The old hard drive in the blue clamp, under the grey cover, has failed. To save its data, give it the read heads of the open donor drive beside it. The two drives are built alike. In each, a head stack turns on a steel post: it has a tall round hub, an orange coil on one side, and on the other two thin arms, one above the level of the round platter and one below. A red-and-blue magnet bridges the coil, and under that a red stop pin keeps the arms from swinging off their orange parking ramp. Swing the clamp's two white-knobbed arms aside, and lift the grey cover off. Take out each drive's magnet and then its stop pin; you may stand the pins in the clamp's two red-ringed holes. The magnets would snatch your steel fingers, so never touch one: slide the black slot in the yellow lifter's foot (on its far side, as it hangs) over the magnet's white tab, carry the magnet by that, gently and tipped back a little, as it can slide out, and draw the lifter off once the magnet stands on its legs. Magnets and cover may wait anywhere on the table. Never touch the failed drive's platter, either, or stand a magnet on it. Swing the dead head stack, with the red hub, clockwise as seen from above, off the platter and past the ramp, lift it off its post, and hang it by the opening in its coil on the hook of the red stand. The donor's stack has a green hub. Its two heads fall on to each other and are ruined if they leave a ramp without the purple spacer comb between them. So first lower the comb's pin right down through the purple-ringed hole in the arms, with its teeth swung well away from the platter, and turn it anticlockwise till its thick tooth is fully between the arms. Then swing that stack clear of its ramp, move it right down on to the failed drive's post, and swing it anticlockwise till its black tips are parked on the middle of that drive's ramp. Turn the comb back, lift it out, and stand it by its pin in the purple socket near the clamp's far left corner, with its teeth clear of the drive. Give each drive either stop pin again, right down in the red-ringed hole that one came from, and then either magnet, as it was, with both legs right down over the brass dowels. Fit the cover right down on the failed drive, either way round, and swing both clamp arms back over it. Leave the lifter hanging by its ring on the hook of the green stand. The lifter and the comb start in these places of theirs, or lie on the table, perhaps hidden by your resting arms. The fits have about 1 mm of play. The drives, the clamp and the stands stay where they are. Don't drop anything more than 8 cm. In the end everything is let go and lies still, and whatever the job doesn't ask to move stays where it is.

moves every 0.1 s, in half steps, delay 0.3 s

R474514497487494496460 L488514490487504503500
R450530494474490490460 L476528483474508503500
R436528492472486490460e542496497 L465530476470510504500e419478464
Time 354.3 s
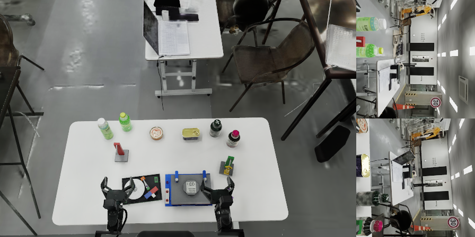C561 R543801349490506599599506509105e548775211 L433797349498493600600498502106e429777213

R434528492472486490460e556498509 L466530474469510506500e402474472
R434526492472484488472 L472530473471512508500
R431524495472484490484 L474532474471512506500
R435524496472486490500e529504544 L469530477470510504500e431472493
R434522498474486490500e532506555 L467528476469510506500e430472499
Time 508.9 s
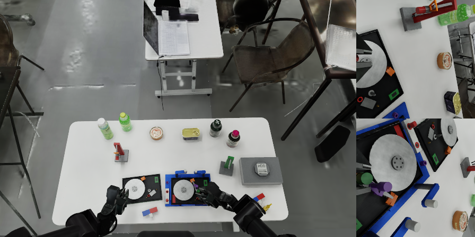C561 R527848340435564542554500584024e589758255 L436828336522563574596500471011e370739256

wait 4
R505488497 L526516503
R510476494 L553532505
R512476495 L560534502
R512476495 L556536501
R510476494 L555536503
R512478495 L554534501498502499490
R507486498 L532524497
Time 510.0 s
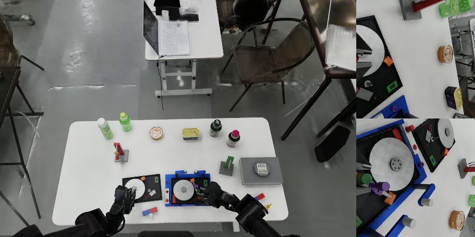C561 R528844339435563541553500585024e592756254 L445832337522563574596500471011e374745259

R504494499 L525520499
R500500500 L525520499
L528518497
L521516498
L518514497
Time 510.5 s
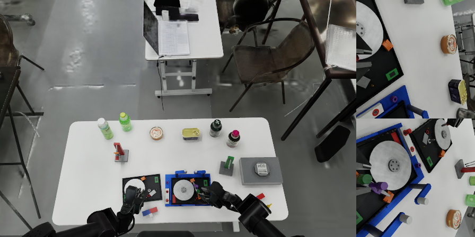C561 R529840338435563541553500585024e596753253 L455838338523563574596500471011e381752262

L516514496
L514514496
L513512497
L513512497
L511508497
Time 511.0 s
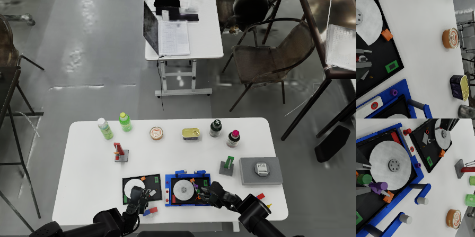C561 R529840338435563542553500585024e596754253 L460841338523563574596500470011e385756263

L507506496
L501504496
L501504496
L501504496
L501504496
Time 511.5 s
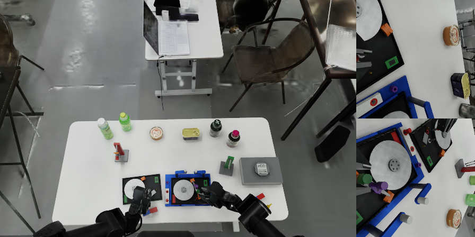C561 R529840338435563542554500584024e596754253 L462842339523563574596500470011e387757264

L501504498
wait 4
L501506498
L501512498
L501516498
L501516498
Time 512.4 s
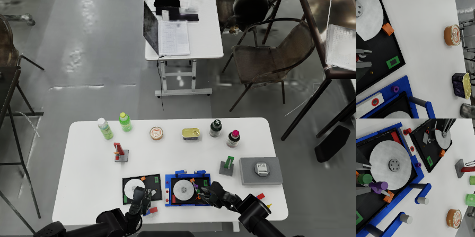C561 R529840338435563542554500584024e596754253 L462843338523563574596500470011e388757264

L501512498
L501506498
hold
L500504500
L500508500
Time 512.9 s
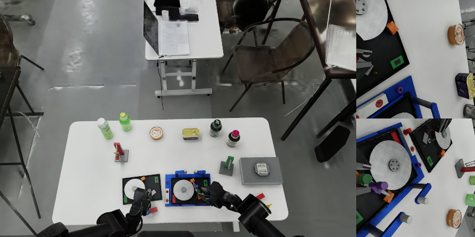C561 R529840338435563542554500584024e596754253 L462846338523564574596500470011e389759263

L500506500
hold
hold
hold
L500504500
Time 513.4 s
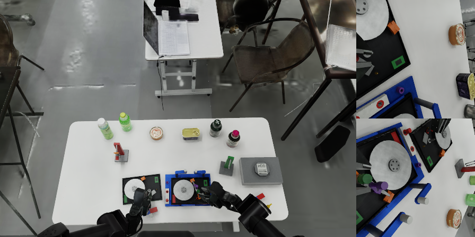C561 R529840338435563542554500584024e596754253 L462847338523564574596500470011e390759263

L500510500
L500512500
L500512500
L501508498498502499514
L501504498498502499507
L500500500500500500505
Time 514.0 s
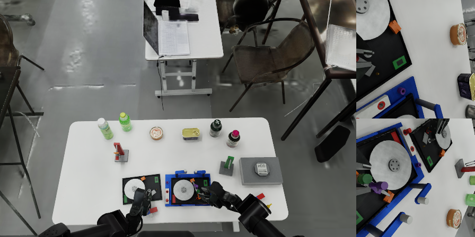C561 R529840338435563542554500584024e596754253 L462849338523563574596500470011e391760263

hold
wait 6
L500470500
L500440500
L530452496501516498500
L559478490501530498500
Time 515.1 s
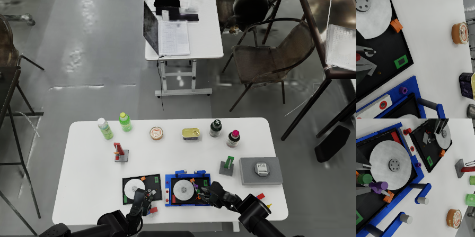C561 R529840338435563542554500584024e596754253 L462849338523564573595500470018e391760263

L547496486500524500500
L549496489500522500500
L554496486500526500500
L553494488500524500500
L529498494500514500500
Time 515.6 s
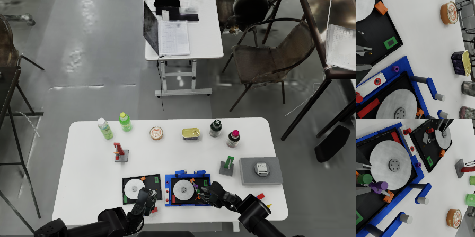C561 R529840338435563542554500584024e596754253 L470842335534564569590500456018e388756266

L524498494500512500500e506506500
L525500493500512500500e506506500
L527498493501510498500
L523500494500510500500
L516502494500508500500
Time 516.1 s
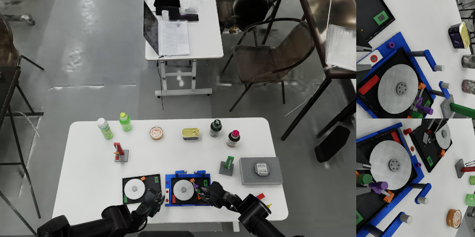C561 R529840338435563542554500584024e596754253 L480841333545564563581500442018e390756268

L516500496500508500500
L516500496500508500500
L516498496500508500500
L511500497500506500500
L507502498
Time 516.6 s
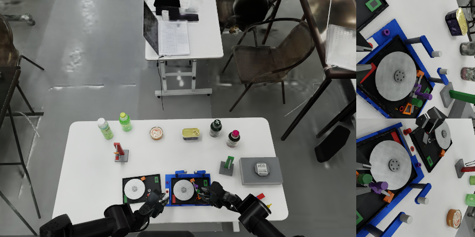C561 R529840338435563542554500584024e596754253 L485841332550563559577500436018e392757269

hold
hold
hold
L501514498
L501524498
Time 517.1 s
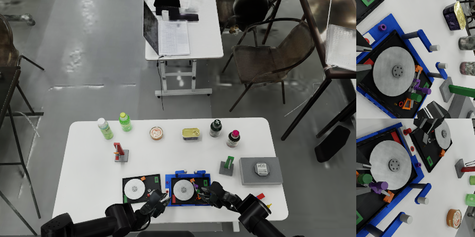C561 R529840338435563542554500584024e596754253 L486841331552563558575500433018e392757270

L499526496
L499522496
L499518498
L499518496
L501516496
L501516496
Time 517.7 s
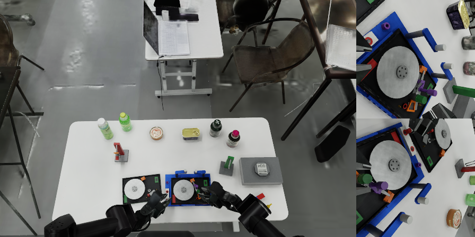C561 R529840338435563542554500584024e596754253 L486845332552563558574500433018e394759270

L501516498
L501514496
L501508496
L501502496
hold
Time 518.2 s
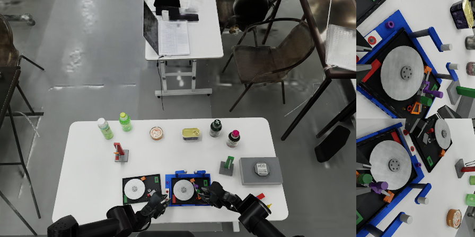C561 R529840338435563542554500584024e596754253 L486849332552563558574500433018e396760269

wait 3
L500500500498500499482
L498500499500500500482
L498500501500500500490
L499500502500500500490
L499500502500500500490
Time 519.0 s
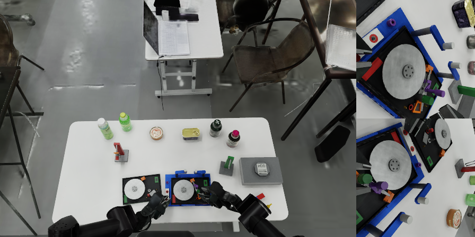C561 R529840338435563542554500584024e596753253 L486849331552563557574500433011e396761269

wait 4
R516492496 L500488506
R532484490 L499476510
R543480489 L499470510
R541480489 L499470510
R541482489 L500466506
R541480487 L501460502
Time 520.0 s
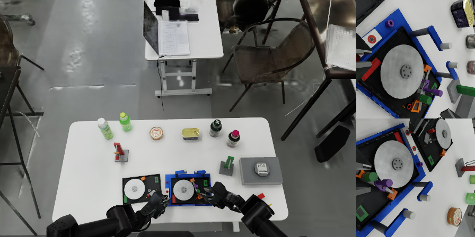C561 R533839337435564542554500584024e598752251 L486847332552564557574499433011e395759270

R537482488 L531466500501494498490
R532484490 L561476498501488498490
R525488493 L573482492499490496491
R525486493 L571488493497490495491
R527484491 L570492501497488497491
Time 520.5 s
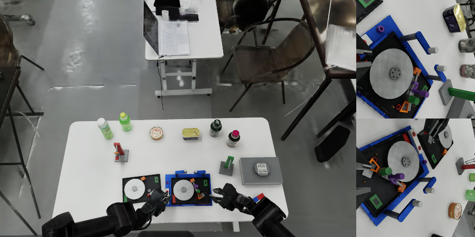C561 R543835334435564542554500584024e604746248 L489840333549564559577500436010e394758271

R526486491 L566492502499490498491
R526486491 L566498502499490498491e560532492
R526486491 L566506502497488497491e566534487
R525486493 L565506500497488495491
R514492496 L535506500499494498491
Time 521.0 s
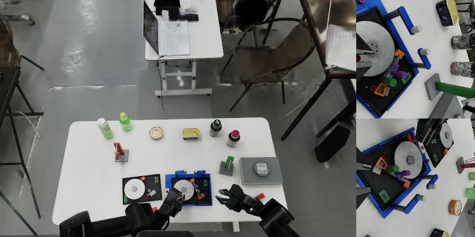C561 R550832332435564542554500584024e607742246 L506837333545563563582498443010e407764273

R509492496 L527508499498494499491
R509492496 L529510502500494500491
R513492497 L535508500499494498491
R509494496 L525508501
R509494498 L519506499499496498491
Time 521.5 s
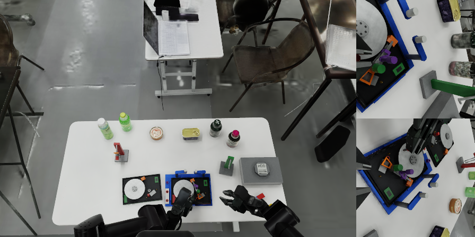C561 R554830331435564542554500584024e609740244 L517839334541563565586496450010e418769271

R507494498 L516504501
R506494500 L515506498500496500491
R505496497 L516504501
R505494497 L517504499500496500491
R505496497 L513502499
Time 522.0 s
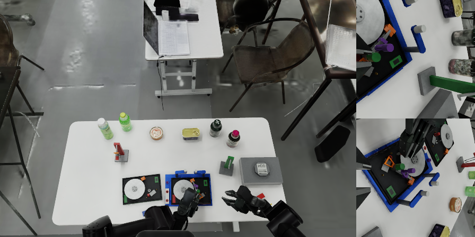C561 R557829330435564542554500584024e610738244 L522841334540563566588495452010e425770271

R502496501 L507502498
hold
hold
hold
hold
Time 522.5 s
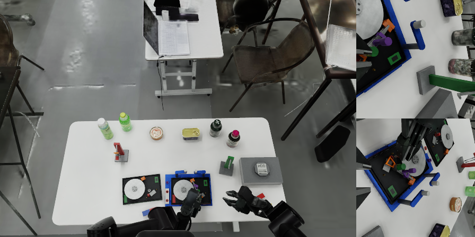C561 R557828330435564542554500584024e610738243 L525842334538563567589495454010e429771270

L502506501
L502512501
L501516498
L501516496
L501512496
L501506496
hold
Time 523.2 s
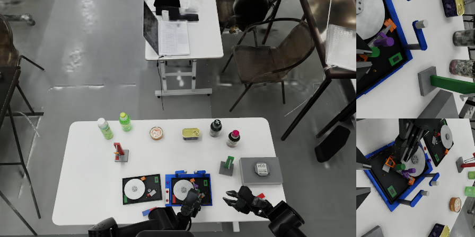C561 R557828330435564542554500584024e610738243 L525844334538563568589495455010e430771270

L501506498
L501508498
L501506496
L503504497
hold
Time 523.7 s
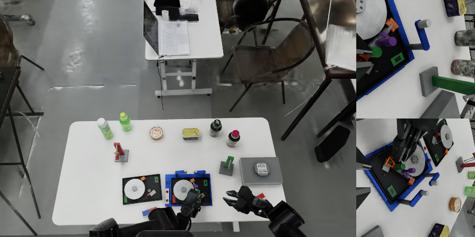C561 R557828330435564542554500584024e610738243 L525845334538563567589495455010e431771269

hold
hold
hold
L501504498
L500508500
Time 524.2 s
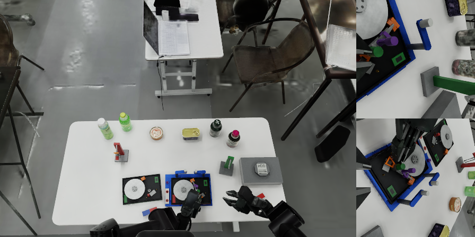C561 R557828330435563542554500584024e610738243 L525846334538563567589495455010e431772269

L500512500
L501514498
L501508498499500498514
L501502498499500498508
L500502500500500500505
hold
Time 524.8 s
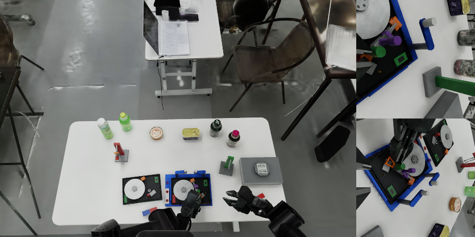C561 R557828330435563542554500584024e610738243 L525848334538563567589495454011e432772269

hold
hold
hold
hold
hold
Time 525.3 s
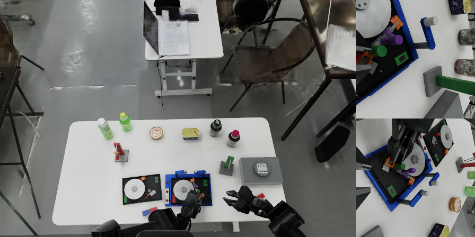C561 R557828330435563542554500584024e610738244 L525848334539563567589494454018e432772268

hold
R474502511499494498500 L500476500
R445504524497490495500 L500452500
R436502528499488498500 L501448504
R439502526499488498500 L470462504
R443506525499488496500 L441474502
R440506529499488496500 L424482503
R440506529499488496500 L429478503
R440506529499488496500 L429476503
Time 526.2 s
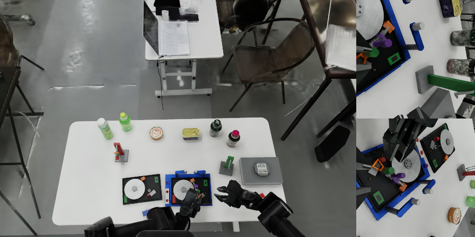C561 R546829335434567535546500589024e606742249 L522839333539563567589494454018e425770270

R440506527497488495500 L429476503
R440506527497488495500 L427478502
R439504531499488496500 L427478500
R444506528499488496500 L433478502e441482479
R464504517499492498500 L458484503e464490481
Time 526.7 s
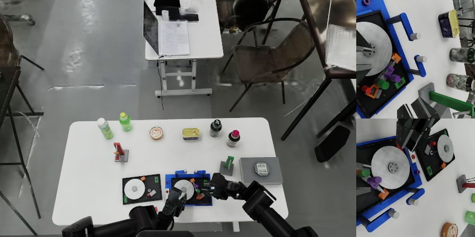C561 R531830342433570526536500593024e598748258 L504834333539563567589494454018e407766269

R486502506 L467490499
R500504500 L468490497
R501506498 L465492500
R501506498 L473492501
R501506498 L480494498
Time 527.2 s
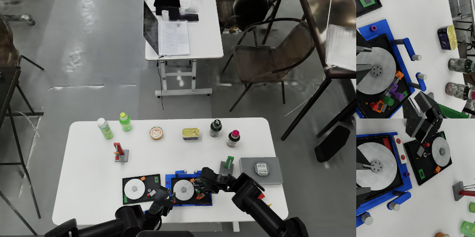C561 R522831346433571521530500595024e592750265 L491830333539563567589494454018e396762266

L482494499
L484494499
L485494500
L486494498
L485496500
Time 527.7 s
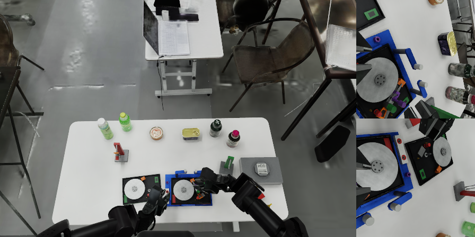C561 R522831346433571521530500595024e592750265 L485829333538563567589495454018e391760264

L492498500
hold
hold
hold
hold
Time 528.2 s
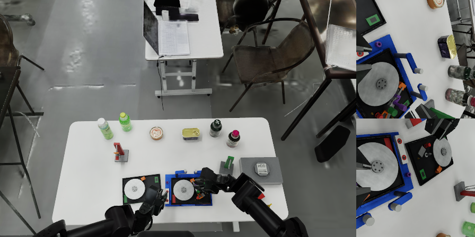C561 R522831346433571521530500595024e592750265 L482828333538563567589495454018e389758264

R500512500
R501524498
R501522498
R501520496
R500516500
R499518498
R499516498
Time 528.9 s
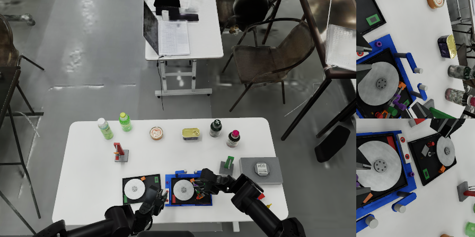C561 R523835346433572521530500595024e590752266 L482828333539563567589494454018e389758264

R499516498
R499514498
R499510498
R499504498
hold
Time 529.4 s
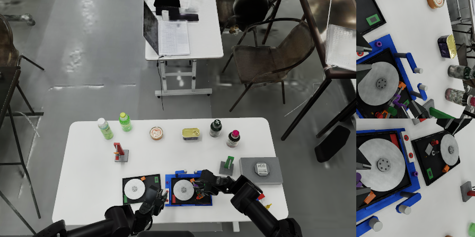C561 R523839346433572521530500595024e588753266 L482828333539563567589494454017e389758264

hold
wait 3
R498500499500500500476
R499500502500500500476
R499500502500500500487
R500500500500500500489
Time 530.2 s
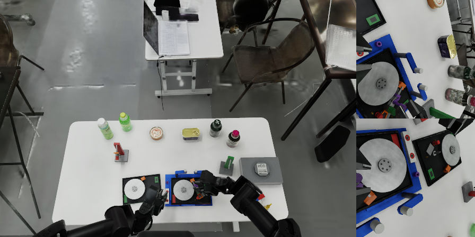C561 R523840346433572521530500595019e587754266 L482828333539563567589494454017e389758264

R500500500500500500489
R502500501500500500489
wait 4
R500498500500506500490
R500498500502512501490
R498498499501520502490
R496496499499526502490
R498496499499530502490
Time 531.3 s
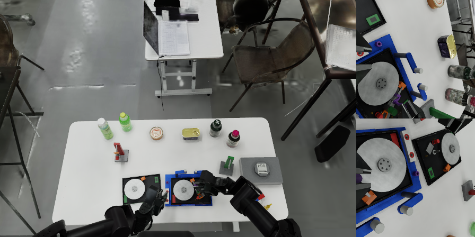C561 R522840346434572523532500595012e588754265 L482828333539563567589494454017e389758264

R498496499499530502490
R498496499500530500490
R498496499500530500490
R498496499499530502490
R498498499499530502490
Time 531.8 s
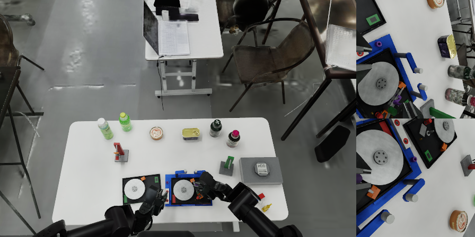C561 R523840346442571539555500584012e591755260 L482828333539563567589494454017e389758264

R496498499499530502490
R496498499501530502490
R496498499501530502490
R496498501499532502490
R496498501499532502490
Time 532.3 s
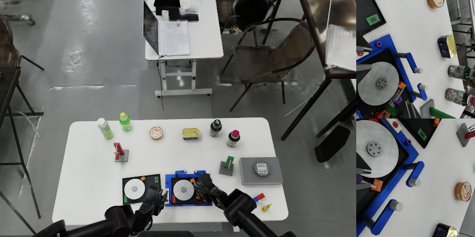C561 R524840346455571553576500565012e590758254 L482828333539563567589494454017e389758264

R496498501499530502490
R496498499499530502490
R496498499499530502490e466530472
R496498499499530502490e462530473
R498498499499532502490
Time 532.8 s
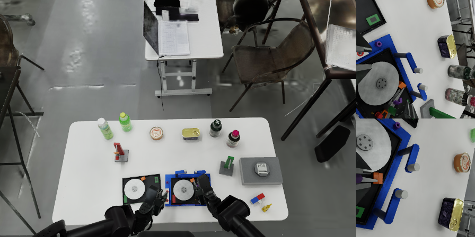C561 R524840346471571564591500541012e586763249 L482828333539563567589494454017e389758264

R500498500499528502490
R500498500500522500490
R500498500500512500490
hold
hold
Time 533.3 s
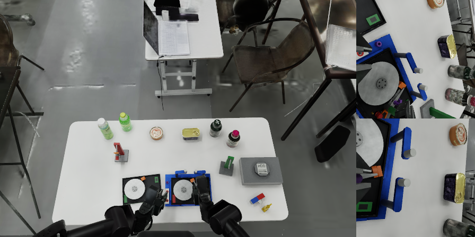C561 R525840346489571569599499516012e579769244 L482828333539563567589494454017e389758263

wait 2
R500494500 L492500500
R500492500 L484498499
R500490500 L479498500
R502490501 L481498501
R502490501 L481498501
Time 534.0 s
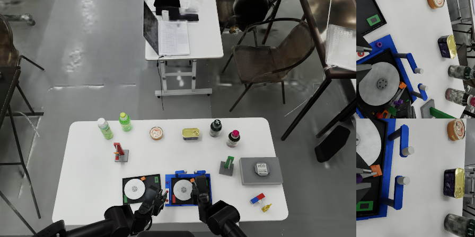C561 R524839346491571570599500513012e577769243 L481828333539563567589494454017e388758263

R502490501 L481498501
R502488501 L481498501
R502488501 L482498499
R502490501 L482498499
R502492499 L481498501
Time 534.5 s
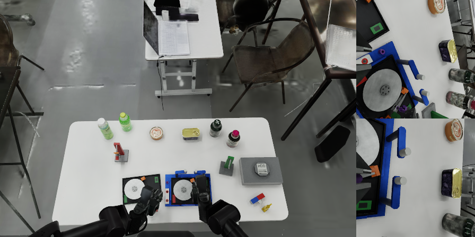C561 R524837346491571570599500513012e578769243 L476828333539563567589494454017e384755262

R502484499 L481498501
R502478499 L481498501
R502480501 L482498499
R502484501 L481498501
R471492506500486500490 L481498501
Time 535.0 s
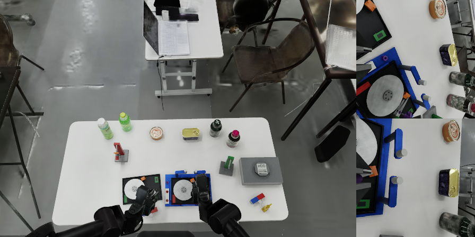C561 R525833346491571570599500513012e579768244 L472827333539563567589494454017e381753261

R442498513500472500490 L481498501
R457500513501478498490 L489498501
R468498512501478498490 L489498501
R462502510500470500490 L485498500
R454500514501466498490 L481498501
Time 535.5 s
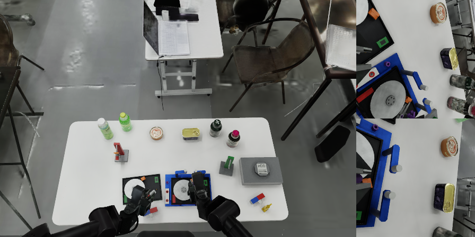C561 R518831348483571568597500524012e579767247 L467827333539563567589494454017e379751259

R452500515501466496490 L482498499
R450500515501464498490 L481498501
R450502515501464498490 L481498501
R451506517501466498490 L481498501
R448508516502466499490 L482498499
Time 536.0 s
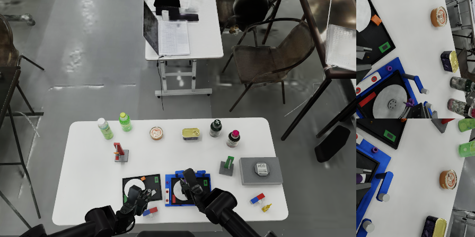C561 R506831350465571561587501550012e579765256 L463827333539563567589494454017e377749258

R452514515502470499490 L484498499
R459518513501474498490 L485498500
R468516512501480498490 L489498501
R481508509501488498490 L494498500
R486510504501488498490 L494498500
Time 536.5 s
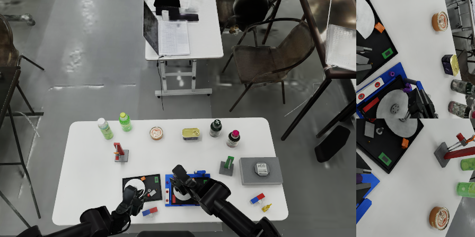C561 R493833353448571548568500573012e574762267 L459826333539563567589494454017e374746257

R486510504500488500490 L494498500
R486512504500490500490 L494500500
R488510505501490498490 L496500501
R489510503501490498490 L496500501
R488508505501492498490 L495500503
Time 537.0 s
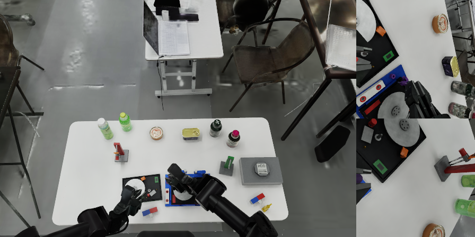C561 R488836355443571542559500581012e570761272 L457826333539563567589494454017e373745256

R489508503500492500490 L493498502
R493506502 L496500501
R499504502 L498500501
hold
hold
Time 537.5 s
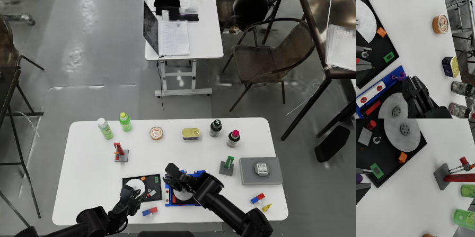C561 R484837355440571537553500585012e566760274 L456826333539563567589494454017e373745256

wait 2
R502508499
R503514497
R503514497
R501510496
R501504498
hold
